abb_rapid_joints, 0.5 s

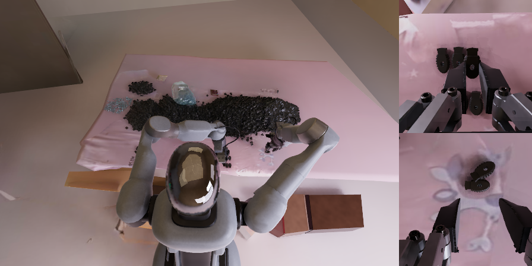R joints 54 51 -144 79 134 -26 -7, 518 -440 45, 17 1 -98, 7 -100 0, 41. L joints -25 -92 89 -67 -5 -31 50, 424 -147 28, -18 -21 -96, 3 98 -22, 15. Camera -196 -27 1273, 56 3 -83, 5 -100 0
T_ROB_R: MoveAbsJ [54.0,51.3,-144.3,78.7,133.9,-26.1,-6.7], vmax, fine, tool0;
T_ROB_R: g_MoveTo 41.4;
T_ROB_L: MoveAbsJ [-24.9,-91.6,89.0,-67.0,-5.1,-31.0,50.5], vmax, fine, tool0;
T_ROB_L: g_MoveTo 15.1;

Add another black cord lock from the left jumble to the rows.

T_ROB_R: MoveAbsJ [48.1,52.9,-142.3,73.8,134.8,-25.2,-7.8], vmax, fine, tool0;
T_ROB_R: g_MoveTo 42.3;
T_ROB_L: MoveAbsJ [-20.6,-90.2,84.7,-66.1,-0.7,-30.7,52.5], vmax, fine, tool0;
T_ROB_L: g_MoveTo 8.3;
